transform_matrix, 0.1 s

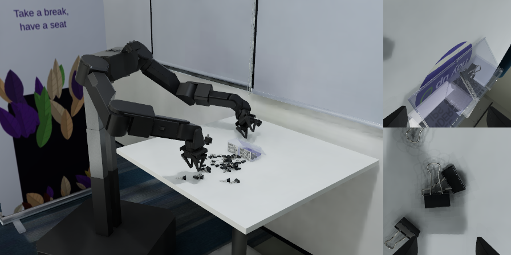R 477 -220 64, 3 13 -99, 91 -41 -2, 42. L 598 264 58, 40 -72 -56, 62 -24 75, 60. Camera 987 -1670 802, -32 88 -34, 94 34 0
right matrix: 0.412 0.911 0.032 0.477 0.902 -0.412 0.131 -0.220 0.132 -0.025 -0.991 0.064; gripper: 0.042
left matrix: 0.677 0.616 0.403 0.598 0.648 -0.240 -0.723 0.264 -0.348 0.750 -0.562 0.058; gripper: 0.060

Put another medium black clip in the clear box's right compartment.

right matrix: 0.476 0.880 0.010 0.473 0.869 -0.472 0.146 -0.209 0.133 -0.061 -0.989 0.047; gripper: 0.043
left gripper: 0.061
